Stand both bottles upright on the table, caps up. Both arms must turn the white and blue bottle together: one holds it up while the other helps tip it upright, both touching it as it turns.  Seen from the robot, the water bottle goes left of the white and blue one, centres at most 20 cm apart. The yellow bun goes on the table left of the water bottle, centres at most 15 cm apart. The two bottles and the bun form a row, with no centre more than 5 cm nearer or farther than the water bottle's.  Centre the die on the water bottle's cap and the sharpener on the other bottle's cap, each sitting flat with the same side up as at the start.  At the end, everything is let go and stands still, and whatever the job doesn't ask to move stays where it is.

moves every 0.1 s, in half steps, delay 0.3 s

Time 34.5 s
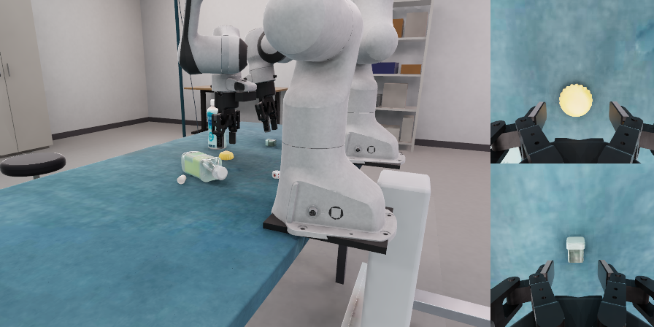C516 R524553548518598489551500586050e582403522 L487559503499600498457498410070e503413426

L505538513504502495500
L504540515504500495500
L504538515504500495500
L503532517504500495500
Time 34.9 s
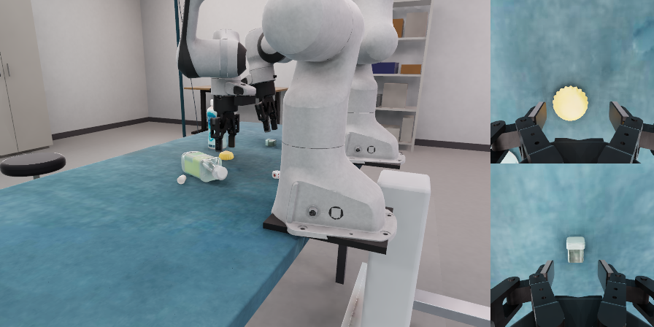C516 R524553548518598489551500586050e582403522 L486561502498600498455498411070e502414427

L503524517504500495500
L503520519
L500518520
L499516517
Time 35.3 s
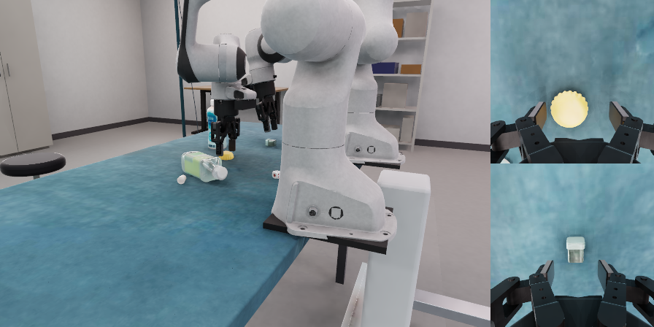C516 R524553548518598489551500586050e582403522 L486564501498600498456498410070e501415428

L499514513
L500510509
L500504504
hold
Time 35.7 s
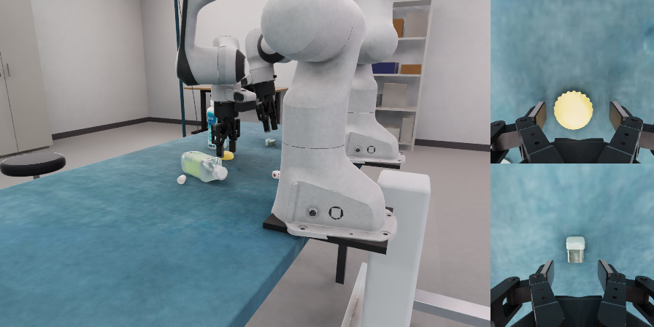C516 R524553548518598489551500586050e582403522 L487566503500600500456500410070e499416429

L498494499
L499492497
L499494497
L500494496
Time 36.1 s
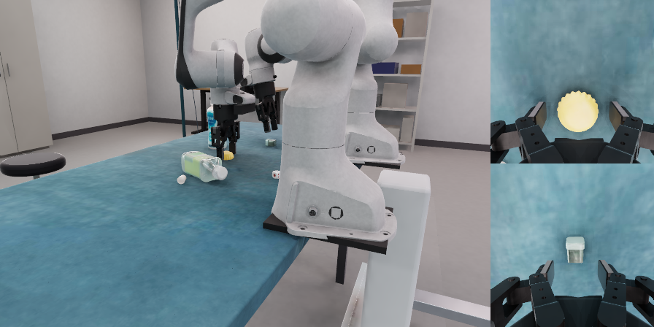C516 R524553548518598489551500586050e582403522 L487567504501600500456500410070e497418430

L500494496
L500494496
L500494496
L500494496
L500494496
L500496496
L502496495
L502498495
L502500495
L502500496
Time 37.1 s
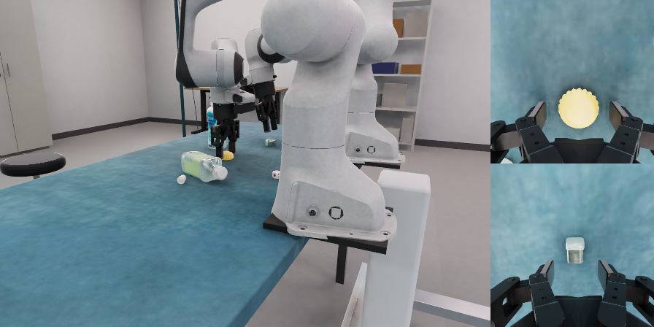C516 R524553548518598490551500586050e582403522 L486566505500600501456501410070e498418430

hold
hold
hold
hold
